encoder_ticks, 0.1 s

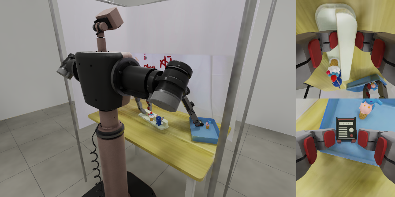R joints -41 114 -152 47 4 -100 -74, 559 -294 30, 33 -38 -86, -76 -64 -1, 39. L joints -136 -104 129 -73 -35 100 -129, 450 104 32, 1 -35 -94, 97 -24 10, 37. Camera -414 -637 572, 72 61 -34, 64 -76 0
1576,3341,316,2579,2090,914,1202,39,497,860,3518,1220,1655,3184,585,37

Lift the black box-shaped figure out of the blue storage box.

1573,3339,316,2586,2087,912,1203,45,497,860,3518,1220,1655,3184,585,36
